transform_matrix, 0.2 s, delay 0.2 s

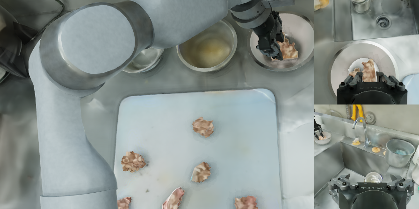R 309 -591 240, 72 38 -57, 48 -88 2, 102. L 576 14 34, -3 -28 -96, -100 9 0, 35. Camera 153 11 873, 31 33 -89, 10 -95 -31
right matrix: 0.495 0.479 0.725 0.309 0.290 -0.878 0.382 -0.591 0.819 0.021 -0.573 0.240; gripper: 0.102
left matrix: -0.090 -0.996 -0.025 0.576 -0.957 0.094 -0.276 0.014 0.277 -0.001 -0.961 0.034; gripper: 0.035

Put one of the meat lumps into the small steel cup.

left matrix: -0.093 -0.995 -0.024 0.573 -0.956 0.096 -0.276 0.017 0.277 -0.003 -0.961 0.051; gripper: 0.039
